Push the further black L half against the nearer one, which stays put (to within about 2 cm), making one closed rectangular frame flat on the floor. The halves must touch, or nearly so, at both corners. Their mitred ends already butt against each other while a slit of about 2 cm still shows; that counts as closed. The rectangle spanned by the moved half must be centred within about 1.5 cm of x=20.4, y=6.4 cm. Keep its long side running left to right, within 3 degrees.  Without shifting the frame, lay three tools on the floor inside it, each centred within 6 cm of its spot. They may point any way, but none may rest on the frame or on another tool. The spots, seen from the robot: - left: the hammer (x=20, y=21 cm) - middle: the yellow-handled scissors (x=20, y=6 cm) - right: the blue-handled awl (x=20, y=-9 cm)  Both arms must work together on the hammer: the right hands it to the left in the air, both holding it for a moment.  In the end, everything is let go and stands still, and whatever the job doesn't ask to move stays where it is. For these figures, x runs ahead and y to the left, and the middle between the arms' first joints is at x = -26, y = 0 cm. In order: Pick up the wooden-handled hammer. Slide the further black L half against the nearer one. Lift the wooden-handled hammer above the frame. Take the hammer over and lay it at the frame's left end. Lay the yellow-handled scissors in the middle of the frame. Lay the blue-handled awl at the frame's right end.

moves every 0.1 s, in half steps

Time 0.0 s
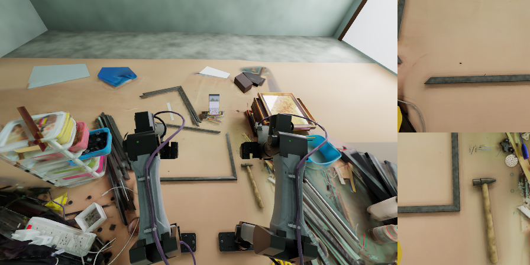C550 R563640342500588547600499501093 L465636341501586550600499500094

R503512503496500499487 L488512511498502499489
R507526506494500500487 L479524523498502499489
R513554512485498500480 L455554548496506501483
R520576518480496498486 L437578569494508500489
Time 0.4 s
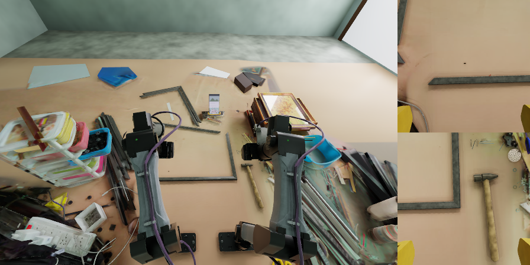C550 R563645342500591542600500502071 L461641344500588548600500501075

R528598527474496497480 L423592588494510498484
R533608530472494496487 L419594600498514499489
R537614531472494496480 L418594604500516500483
R541616532473494494486 L416592603502518501488
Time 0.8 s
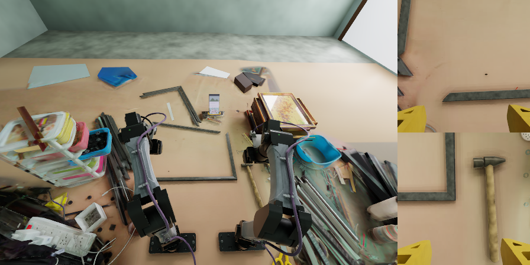C550 R567664345498597526600501504044 L447659357502592540600499498054

R541616531471494494493 L416592603502518501494
R541616531471492494500 L414586604502518501500
R542616529469492493500 L413576608506516502500
R541616524469494493500 L411574606506516502500
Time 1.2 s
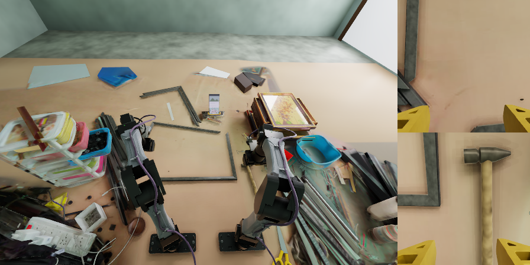C550 R571683350498600509600501507041 L433676372504594535600499492051

R538606519471494494500 L413578600504516501500
R534594514474494495500 L414584596500516500500
R531572509479496494500 L427576581499514498500
R527556506483496495500 L443566563497512495500
